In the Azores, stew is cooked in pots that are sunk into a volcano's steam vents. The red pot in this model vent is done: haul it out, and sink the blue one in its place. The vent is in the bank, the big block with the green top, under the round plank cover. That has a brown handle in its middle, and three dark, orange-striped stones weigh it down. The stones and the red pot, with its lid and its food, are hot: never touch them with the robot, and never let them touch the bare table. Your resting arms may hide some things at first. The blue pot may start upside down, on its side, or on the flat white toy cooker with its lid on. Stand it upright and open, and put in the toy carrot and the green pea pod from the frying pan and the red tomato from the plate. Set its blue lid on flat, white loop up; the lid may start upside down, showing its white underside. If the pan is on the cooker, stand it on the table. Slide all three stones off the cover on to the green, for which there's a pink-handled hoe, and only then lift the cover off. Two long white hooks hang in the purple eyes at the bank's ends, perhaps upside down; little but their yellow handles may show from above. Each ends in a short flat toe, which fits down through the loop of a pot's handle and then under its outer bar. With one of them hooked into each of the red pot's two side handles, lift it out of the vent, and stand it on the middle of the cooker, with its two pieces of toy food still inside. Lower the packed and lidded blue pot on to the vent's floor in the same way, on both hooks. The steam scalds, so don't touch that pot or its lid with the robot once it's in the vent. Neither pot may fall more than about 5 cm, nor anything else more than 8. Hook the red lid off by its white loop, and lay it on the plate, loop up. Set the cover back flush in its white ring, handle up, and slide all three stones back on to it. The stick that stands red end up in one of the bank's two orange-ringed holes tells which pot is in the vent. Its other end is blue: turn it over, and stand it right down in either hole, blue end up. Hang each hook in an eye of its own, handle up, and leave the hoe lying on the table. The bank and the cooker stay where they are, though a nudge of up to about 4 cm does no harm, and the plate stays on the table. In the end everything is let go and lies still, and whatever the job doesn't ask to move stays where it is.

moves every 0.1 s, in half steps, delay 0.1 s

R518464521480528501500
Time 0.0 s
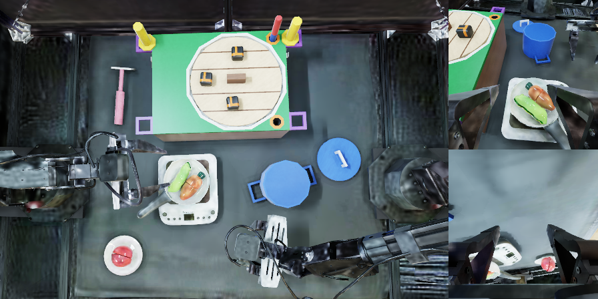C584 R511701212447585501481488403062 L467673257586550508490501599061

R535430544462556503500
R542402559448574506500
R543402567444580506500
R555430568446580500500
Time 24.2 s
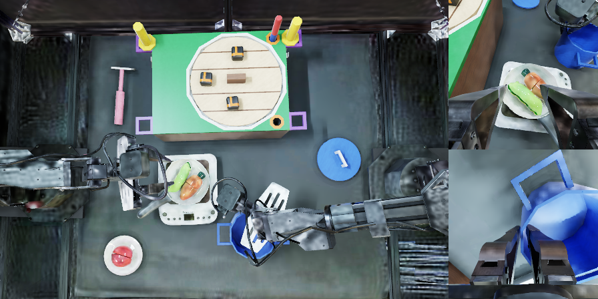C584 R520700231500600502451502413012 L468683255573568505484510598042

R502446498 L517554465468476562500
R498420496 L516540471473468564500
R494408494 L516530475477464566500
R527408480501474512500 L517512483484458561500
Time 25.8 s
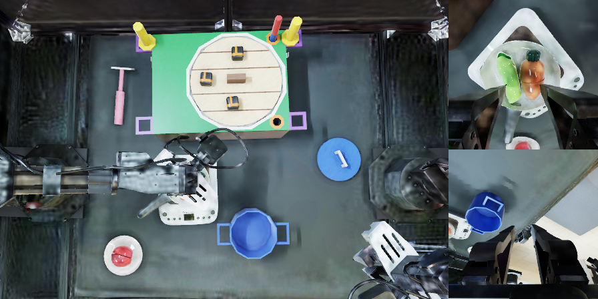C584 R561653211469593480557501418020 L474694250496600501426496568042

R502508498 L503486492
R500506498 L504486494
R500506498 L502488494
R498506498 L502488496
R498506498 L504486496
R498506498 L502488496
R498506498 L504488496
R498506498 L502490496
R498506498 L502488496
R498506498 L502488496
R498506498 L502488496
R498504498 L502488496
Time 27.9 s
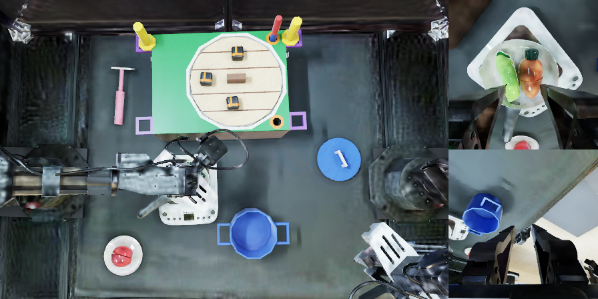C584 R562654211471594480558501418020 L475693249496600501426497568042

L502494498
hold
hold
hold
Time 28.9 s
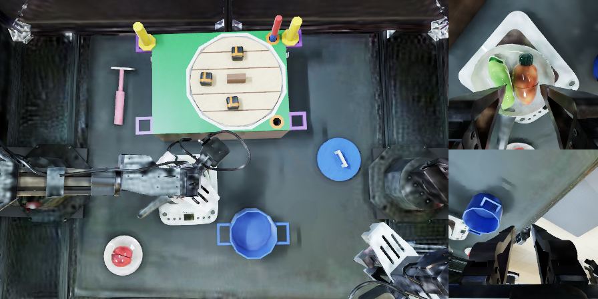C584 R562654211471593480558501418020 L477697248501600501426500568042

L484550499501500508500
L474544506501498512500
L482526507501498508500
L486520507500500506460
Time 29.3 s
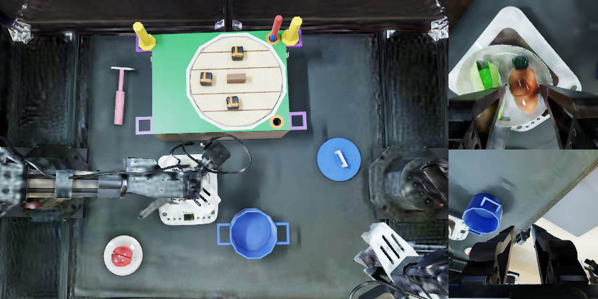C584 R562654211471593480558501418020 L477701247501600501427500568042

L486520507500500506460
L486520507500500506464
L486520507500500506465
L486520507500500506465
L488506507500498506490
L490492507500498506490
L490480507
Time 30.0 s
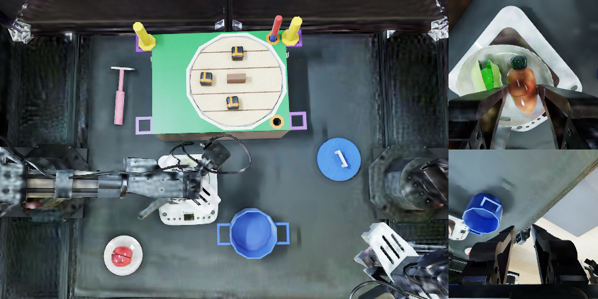C584 R562654211471593480558501418020 L477701247500600501427499568035

L498470506
L498442506
L496420506
L534432477496508494490
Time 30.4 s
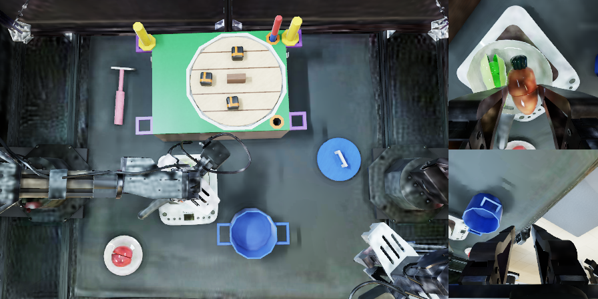C584 R562654211471593480558501418020 L476697247498600501427498568035

L574458448489518489490
L599478425485526485490
L604490416483528487490
L606492416483528487490
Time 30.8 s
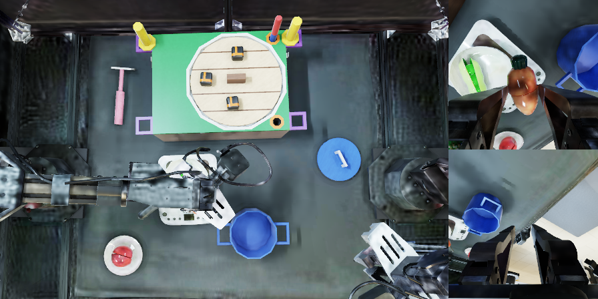C584 R562654211471593480558501418020 L489685239506600495434508574035

L608492418481528489490
L604498418481526489490
L599504423481526489490
L564532449487516493490
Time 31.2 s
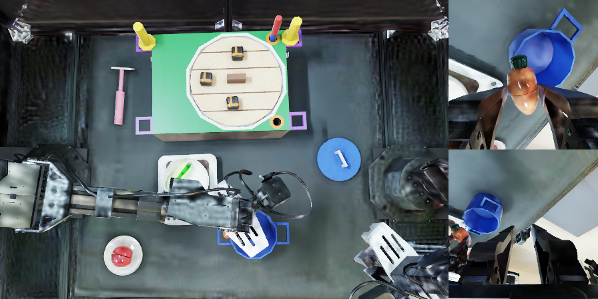C584 R562654211471593480558501418020 L505683227511598484445519582035

L530554474494510498490
L512546493
L504528498
L498516500
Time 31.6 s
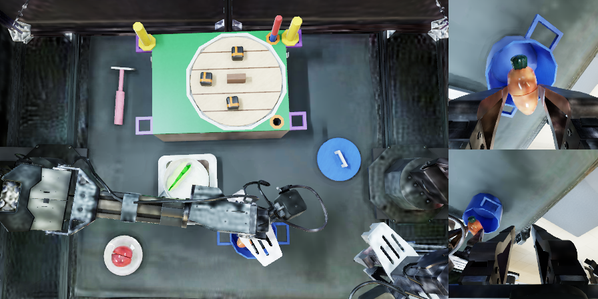C584 R562654211471593480558501418020 L514688220513597478452525584035

L498512500
L496512500
L496512500
L496512500
L496512500
L496512500
L498512500
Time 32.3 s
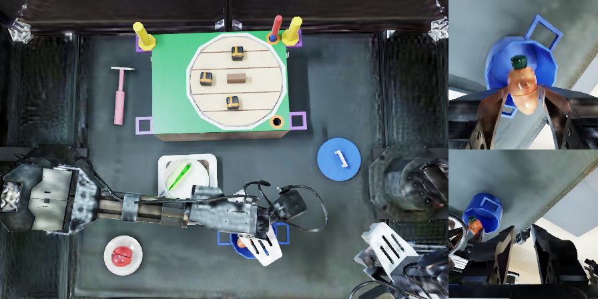C584 R562654211471593480558501418020 L514689220513597478452526584035

L498508502
L498504502
L498504502
hold
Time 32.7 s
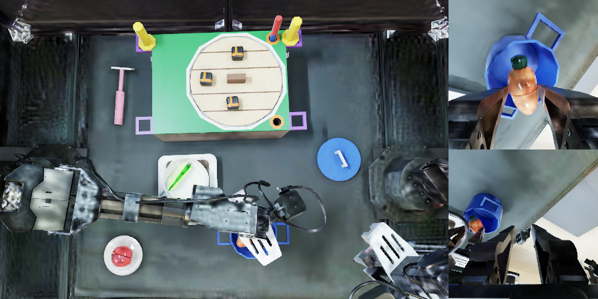C584 R562654211471593480558501418020 L513689220512597478453525584035

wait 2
L504520498
L507538491
L509550487
L507554485
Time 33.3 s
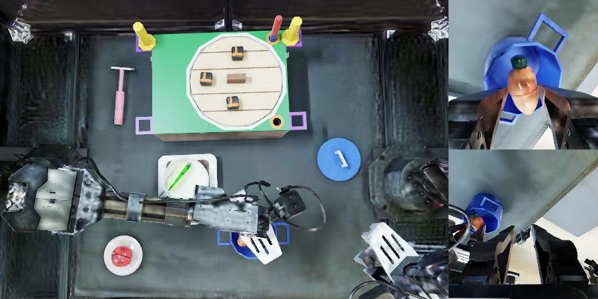C584 R562654211471593480558501418020 L514693220512597478452525584035

L507554481
L507552481
L507552483500500498490
L507552483
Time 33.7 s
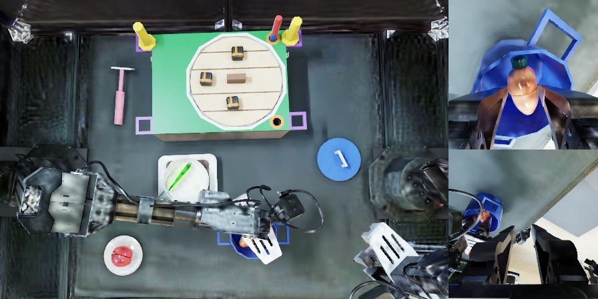C584 R562654211471593480558501418020 L516703217512597478452525584035

L505536488
L502518496
L500506498
hold
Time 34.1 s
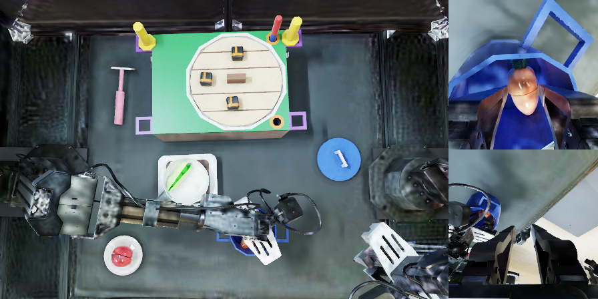C584 R562654211471593480558501418020 L516708216513597478453526584035

L500502498500500500514
L500500498500500500507
L500500498500500500506
hold
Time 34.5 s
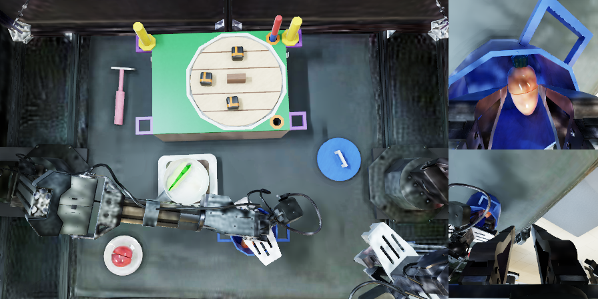C584 R562654211471593480558501418020 L516708215513597477453526584038

hold
hold
L493464511
L487426519
L486392527
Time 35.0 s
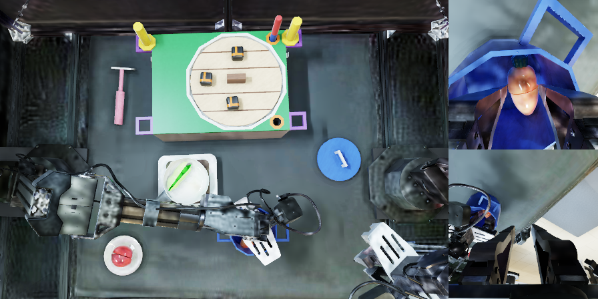C584 R562654211471593480558501418020 L516708215513597478453526584038

L492368533
L449398520504510496520
L402434497508522497520
L366462480512532501512
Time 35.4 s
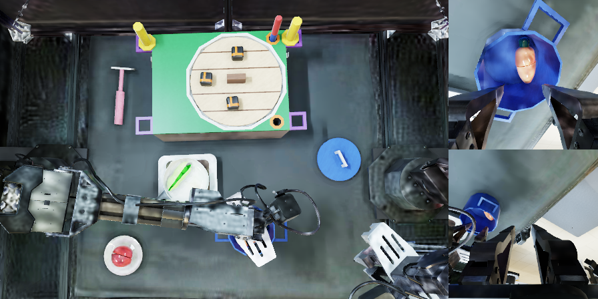C584 R562654211471593480558501418020 L508693219509597479456523586053

L353476467514536501500
L351480463514538501500
L351482467514538501500
L351486471514536501500
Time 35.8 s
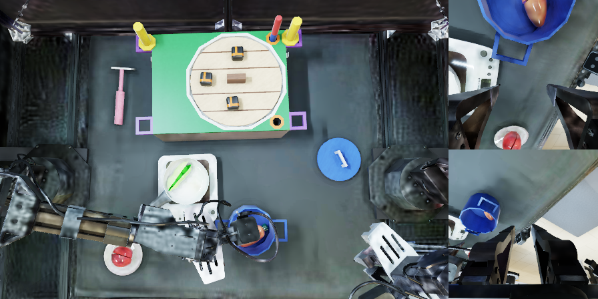C584 R562654211471593480558501418020 L486690214504599484472516595059

L352488473514536501500
L352490473514536499500
L352492473514538499500
L352494473514536499500
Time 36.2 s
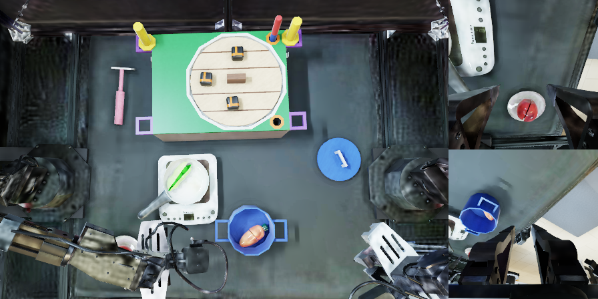C584 R562654211471593480558501418020 L457687208500600493497507600059

L352496473514536499500
L386524480512526499500
L421550488510518501500
L464570499506508502500
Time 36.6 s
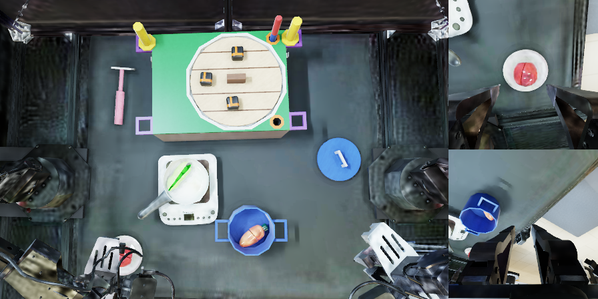C584 R562654211471593480558501418020 L434688203500600500517500599059

L486576501
L496554502
L498530504
L498516504
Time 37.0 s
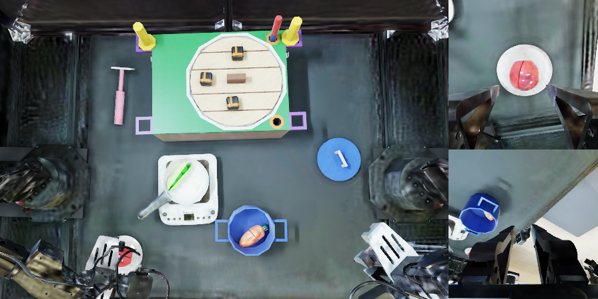C584 R562654211471593480558501418020 L431697203501600500519500598059

L496512504
L498510504
L496510504
L496510504
L496510504
L496510504
L496510504
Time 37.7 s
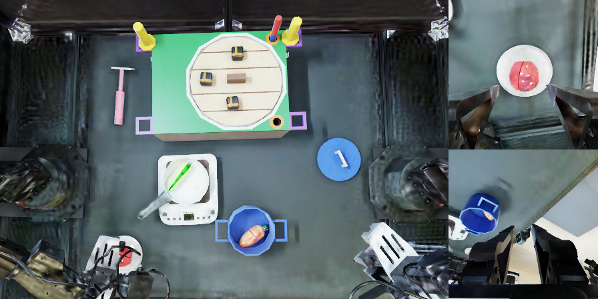C584 R562654211471593480558501418020 L431698203501600500519500598059

L498508504
L498504502
hold
hold
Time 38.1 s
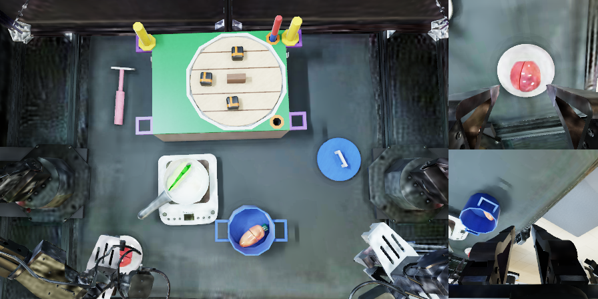C584 R562654211471593480558501418020 L431699204500600501519499598059

hold
L498524500
L498546500
L498562498
L498564498
L498542498
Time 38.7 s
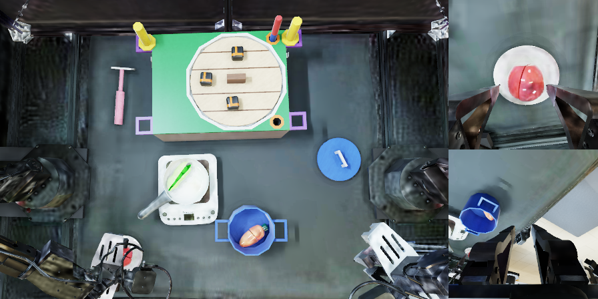C584 R562654211471593480558501418020 L431705204500600502519498598059

L498518500
L500504500
hold
L500502500500500500460
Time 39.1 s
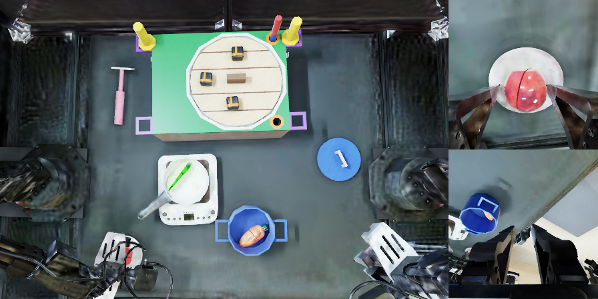C584 R562654211471593480558501418020 L430710203500600502519499598059

L500500500500500500460
L500500500500500500460
L500500502500498500460
L500500502500498500460
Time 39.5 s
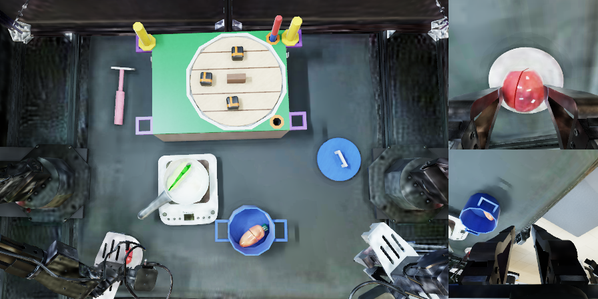C584 R562654211471593480558501418020 L430710203500600502519498598043

L500500502500500500460
L500474502
L500448502
L502418498
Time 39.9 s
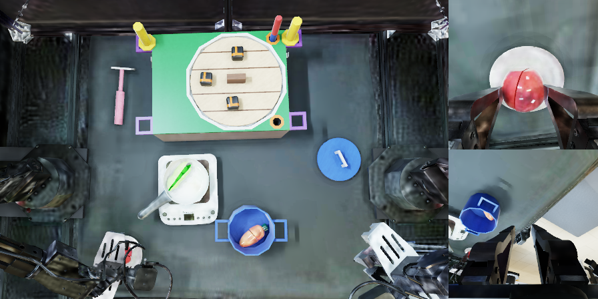C584 R562654211471593480558501418020 L429709204499600503519498598043

L508400493
L555418506498514498490
L600442519498528502490
L635460532500532504490
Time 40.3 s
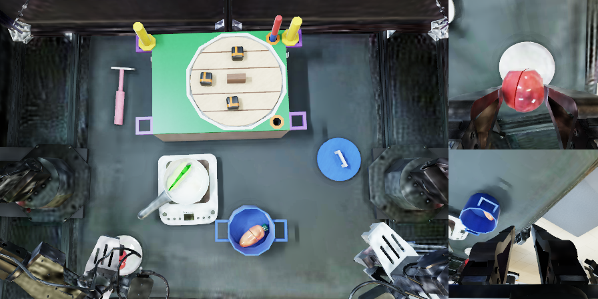C584 R562654211471593480558501418020 L433696204498600503526498596043

L641466536500532506490
L641466534500536506490
L641466534500536504490
L641466536502536504490
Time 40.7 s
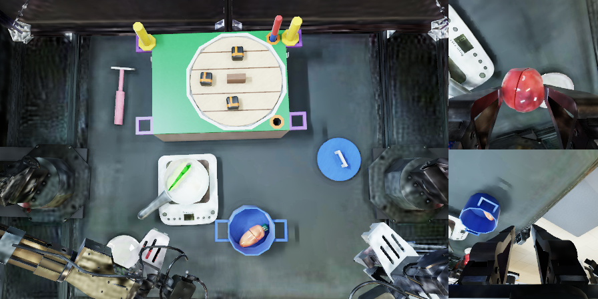C584 R562654211471593480558501418020 L453692210494600505545499589043

L641464538502536504490
L641464538504536504490
L641462538504538502490
L641460540504538502490
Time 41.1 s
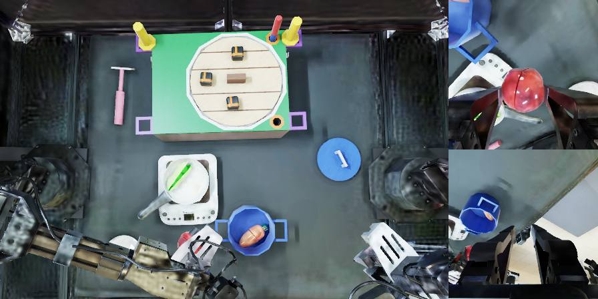C584 R562654211471593480558501418020 L479687216490599509568500573043

L639460540504536500490
L633466540504534500490
L625470541504532500490
L585496532502520498490
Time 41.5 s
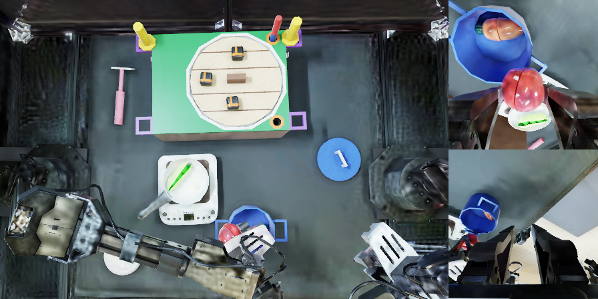C584 R562654211471593480558501418020 L502685222490598515584501554043

L544522523500508496490
L521512511498502494490
L511496507498502494490
L507486508
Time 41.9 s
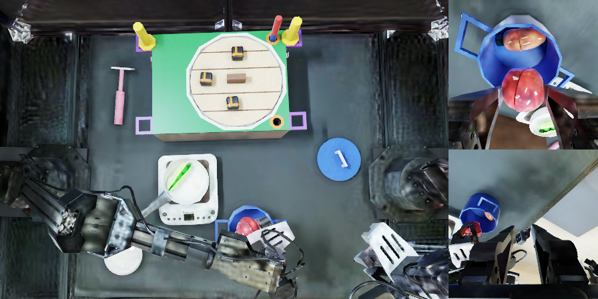C584 R562654211471593480558501418020 L509689224490598517587501549043

L505482508
L505478508
L505478508
L505478508
L505478508
L505478508
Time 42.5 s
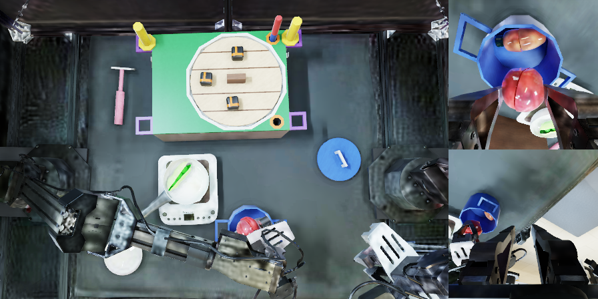C584 R562654211471593480558501418020 L509690224490598517587501549043

L505478508
L504480506
L504480502
L502484500
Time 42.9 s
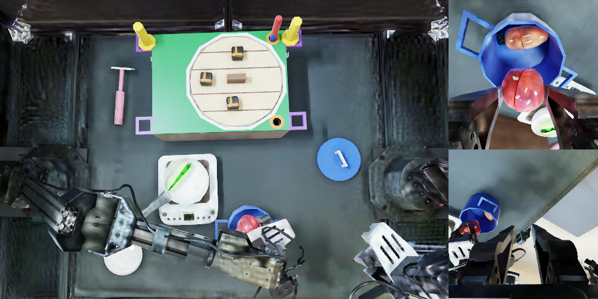C584 R562654211471593480558501418020 L510689225490598517587501549043

L502486498
L502486498
L502486498
L502486498
L502488498
L502488498
L502488498
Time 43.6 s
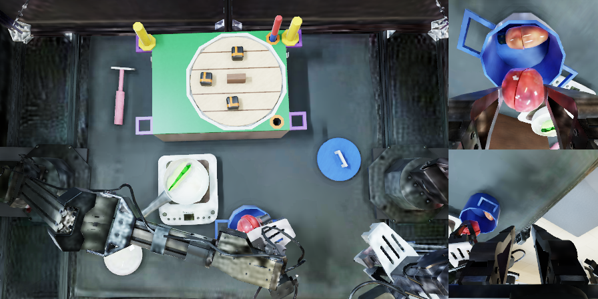C584 R562654211471593480558501418020 L510689225490598517587500549043

L500492498
L500492498
L500492498
L500494498
L500494498
L500494498
hold
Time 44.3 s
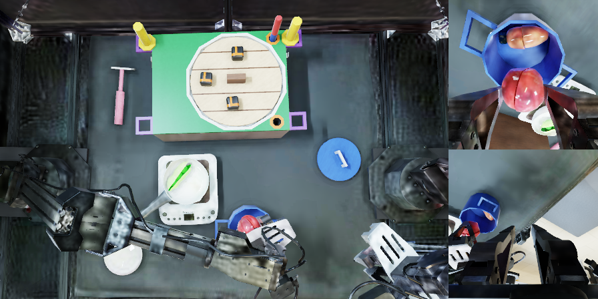C584 R562654211471593480558501418020 L510688225491598516587500549043

hold
hold
L498516502
L498534504
L496548506
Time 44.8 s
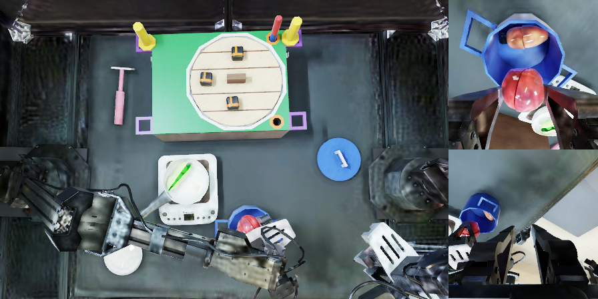C584 R562654211471593480558501418021 L510689225492598516588499548043

L495552510
L495552512
L495552512
L497536510
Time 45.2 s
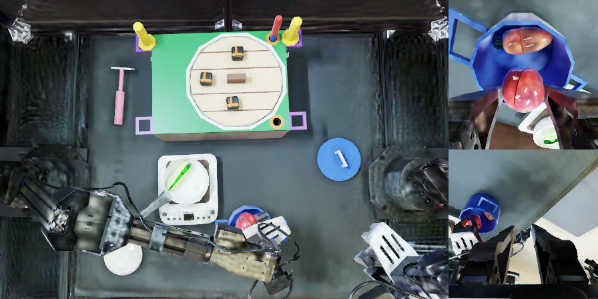C584 R562654211471593480558501418020 L509697226492598516588499547043

L498518506
L498508504
L498504504
L498504504500498500514
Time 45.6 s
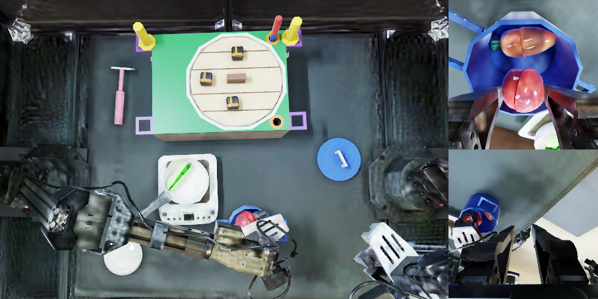C584 R562654211471593480558501418021 L509700227492598516588499547043

L498504504500498500511
L498504504500496502509
L498504504
L498504504
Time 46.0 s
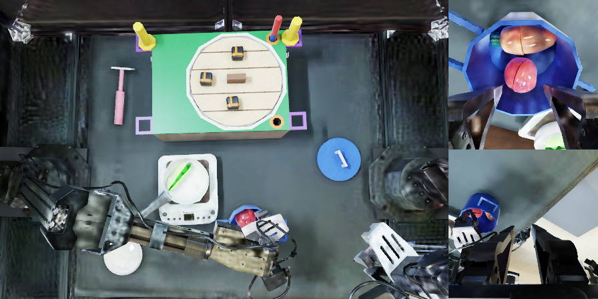C584 R562654211471593480558501418021 L509700227492598516588499547052

L500506502
L504478500
L506450496
L507432491
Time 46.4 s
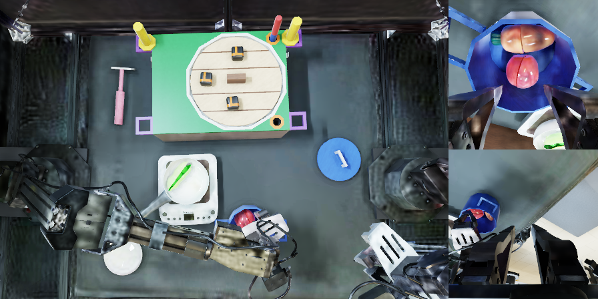C584 R562654211471593480558501418021 L509697227492598516588500548052

L507430487
L475458512496526504493
L440486536491554511493
L422494552487568511495
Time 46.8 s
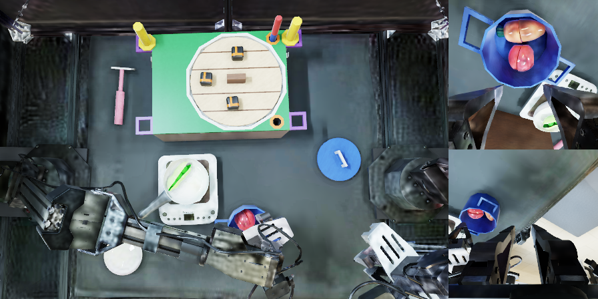C584 R562654211471593480558501418021 L507686227492599515592502539048

L416490564487568511500
L413496566489566515500
L412498563491568517500
L410500561493568519500
